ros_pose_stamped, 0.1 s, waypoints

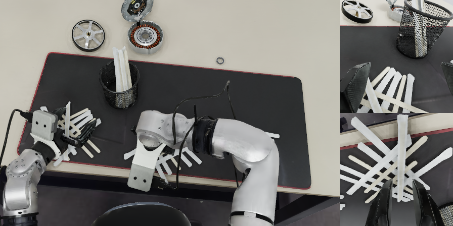R 284 -37 43, 9 -3 -100, 35 93 0, 24. L 364 128 64, 77 -58 -26, -54 -82 22, 82. Camera 0 1 861, 41 -9 -91, -10 -99 6
right_pose: {position: {x: 0.2837, y: -0.0367, z: 0.0427}, orientation: {x: 0.180, y: 0.982, z: -0.007, w: 0.047}}
right_gripper: {position: 0.0238}
left_pose: {position: {x: 0.3644, y: 0.1282, z: 0.0645}, orientation: {x: 0.776, y: -0.163, z: 0.552, w: 0.257}}
left_gripper: {position: 0.0824}

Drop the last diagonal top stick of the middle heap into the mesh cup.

right_pose: {position: {x: 0.2829, y: -0.0377, z: 0.0330}, orientation: {x: 0.182, y: 0.982, z: -0.004, w: 0.047}}
right_gripper: {position: 0.0218}
